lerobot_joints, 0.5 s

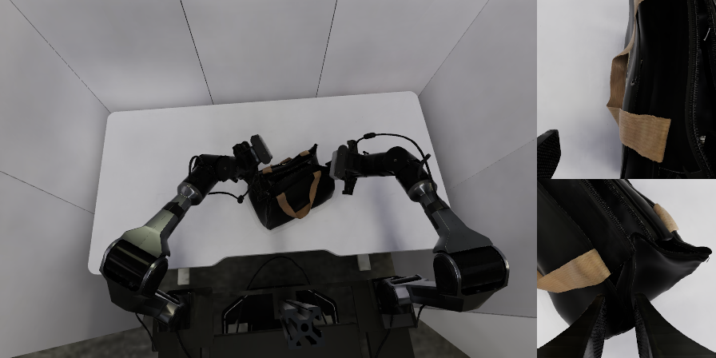R joints 3 88 -57 42 47 -100, 332 -155 194, 29 56 -78, 96 -20 21, 20. L joints -31 97 -72 -24 38 52, 350 37 187, 30 -49 -82, -91 -39 -10, 100. Camera 10 29 991, 36 -1 -93, -6 -100 -1
{"right_j1.pos": 3.4, "right_j2.pos": 88.2, "right_j3.pos": -57.5, "right_j4.pos": 42.4, "right_j5.pos": 47.0, "right_j6.pos": -100.4, "right_grip.pos": 20, "left_j1.pos": -31.2, "left_j2.pos": 97.2, "left_j3.pos": -71.9, "left_j4.pos": -24.0, "left_j5.pos": 37.8, "left_j6.pos": 52.4, "left_grip.pos": 99}

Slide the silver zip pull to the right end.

{"right_j1.pos": 3.5, "right_j2.pos": 88.4, "right_j3.pos": -57.5, "right_j4.pos": 42.2, "right_j5.pos": 47.0, "right_j6.pos": -100.4, "right_grip.pos": 0, "left_j1.pos": -31.4, "left_j2.pos": 98.3, "left_j3.pos": -72.7, "left_j4.pos": -24.1, "left_j5.pos": 38.5, "left_j6.pos": 52.9, "left_grip.pos": 100}
